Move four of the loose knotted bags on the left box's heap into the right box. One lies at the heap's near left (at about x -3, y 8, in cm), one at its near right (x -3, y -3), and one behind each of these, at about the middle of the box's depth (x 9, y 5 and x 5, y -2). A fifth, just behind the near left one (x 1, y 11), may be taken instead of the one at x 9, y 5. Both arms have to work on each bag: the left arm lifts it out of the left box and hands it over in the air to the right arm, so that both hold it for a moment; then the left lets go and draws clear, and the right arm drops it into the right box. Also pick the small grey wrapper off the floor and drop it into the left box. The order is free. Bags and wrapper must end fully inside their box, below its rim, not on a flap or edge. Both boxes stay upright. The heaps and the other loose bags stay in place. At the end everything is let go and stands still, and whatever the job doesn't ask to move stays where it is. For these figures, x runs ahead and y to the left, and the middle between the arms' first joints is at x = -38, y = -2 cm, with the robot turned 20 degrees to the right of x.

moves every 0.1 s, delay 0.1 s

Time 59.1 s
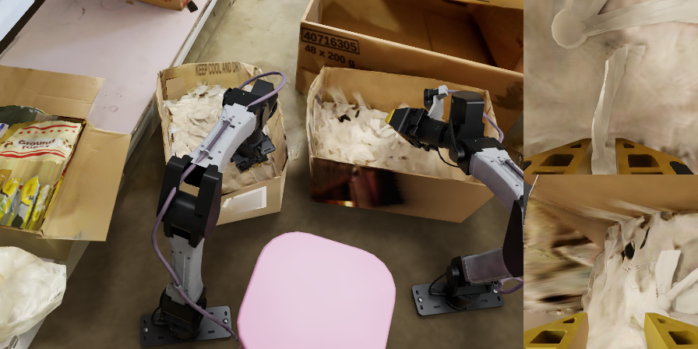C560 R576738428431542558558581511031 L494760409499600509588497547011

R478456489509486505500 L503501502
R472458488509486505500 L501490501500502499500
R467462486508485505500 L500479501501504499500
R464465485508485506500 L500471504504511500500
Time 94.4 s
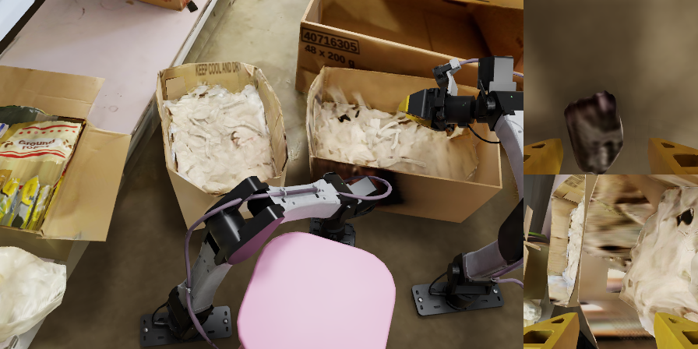C560 R579717420418544535554580525043 L542785365509599494598490483049

R503475497506498501500 L498504504503500502500
R503475497506498501500 L498504504502500502500
R503475498506498501500 L497504504
R502478498506498501500 L498503504
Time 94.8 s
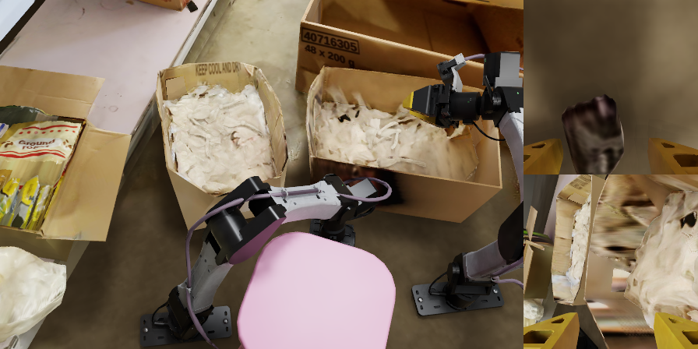C560 R580713419418544535554580525043 L542786365508599494598491483049

R502479499506498501500 L498503504
R502480498505498501500 L498504504
R502481498505498502500 L498504504
R501483499505498502500 L498504504
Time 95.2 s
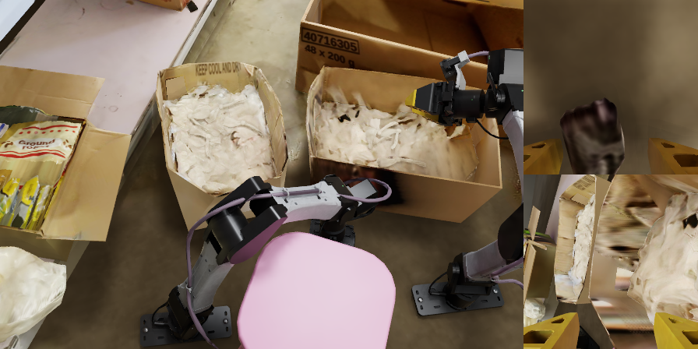C560 R580711419418544536554580526043 L542787365508599494598491483049

R501485499504498501500 L498502504
R500486499504498501500 L498502504
R501486501505498501500 L498502504
R501487501505498501500 L498502504
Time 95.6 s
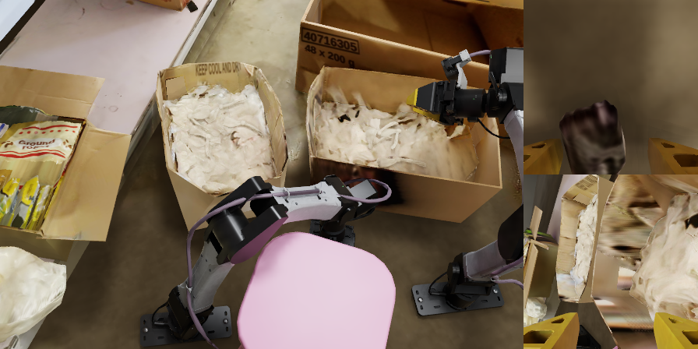C560 R580710419417544535554580526043 L542787365508599494598491483049

R501488501504498501500 L498502504
R500491501503498501500 L498502504
R499496501 L498502504
L498502504
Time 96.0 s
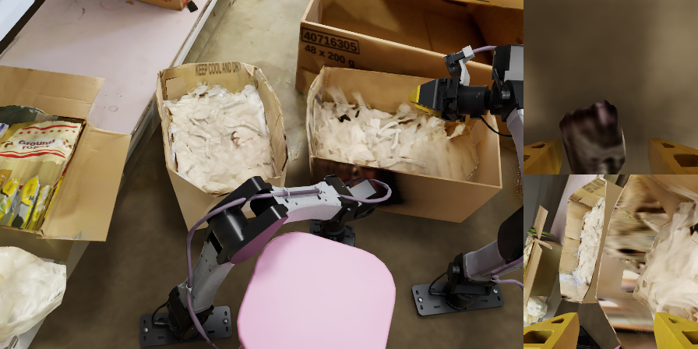C560 R580707419416541536553579531043 L542787365508599494598491483049

L498502504
L498501504
L498502503
L498501503
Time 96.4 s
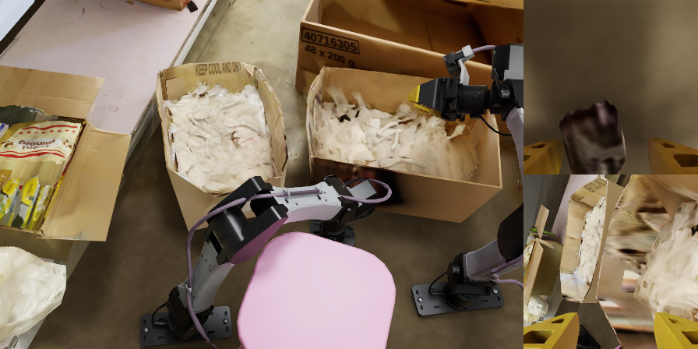C560 R580707419416541535552580530043 L542787365508600494598491483049

L498501503
L498501503
L499501502
hold
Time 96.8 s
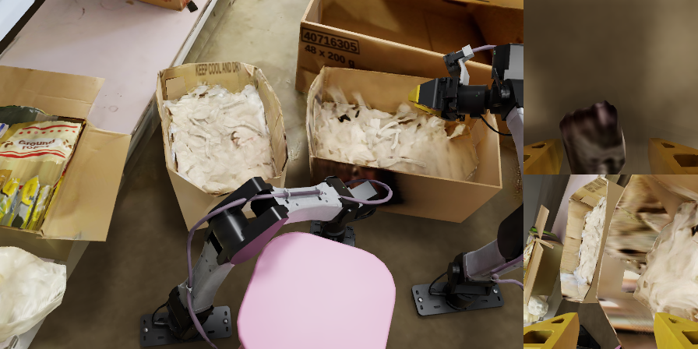C560 R580707419416541535552580530043 L542787365507600495598492482049

hold
L499501501501500500466
L499501501501500500466
L501500499499500499483
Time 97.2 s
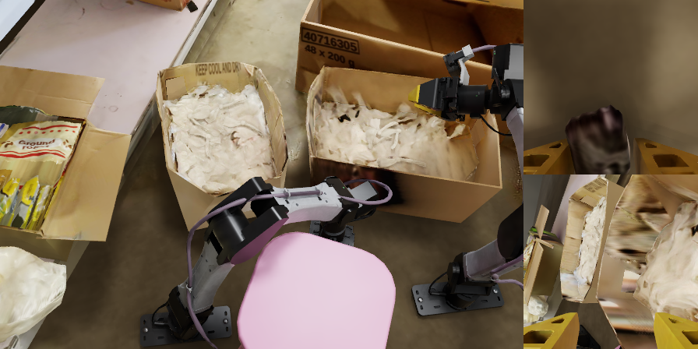C560 R580707419416541535552580530043 L542788366506600498598494482020

L502499496497500498495
L502499496497500498495
L502499496497500498495
L499487495498500499505
L495475495
L491456495
L493436498501500496500
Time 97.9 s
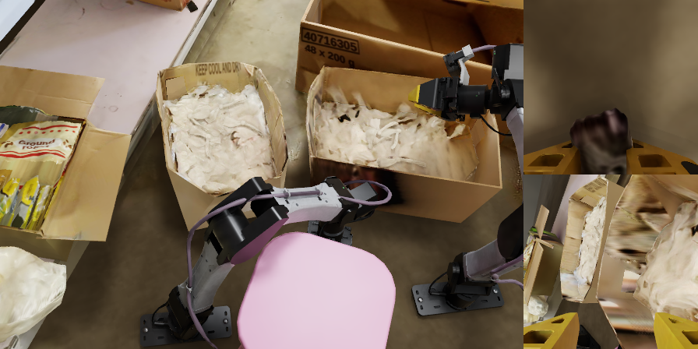C560 R580707419416541535552580530043 L536786363497600493598501482020

L497417505505501493500
L507429510507501489500
L504429510508501490500
L493428507508501495500
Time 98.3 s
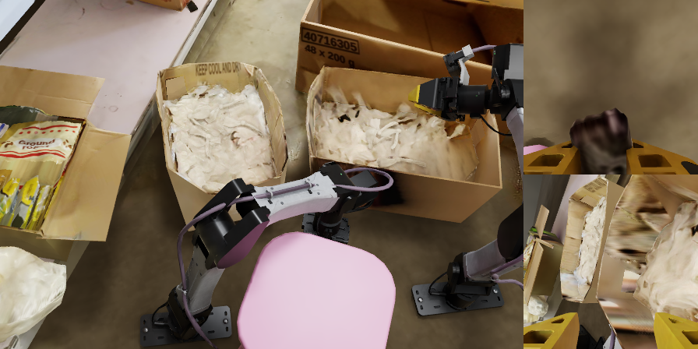C560 R580707419416541535552580530043 L535770364498600496598501482020

L489417508509501495500
L488410514512502493500
L484411516512502493500
L477417520513502490500
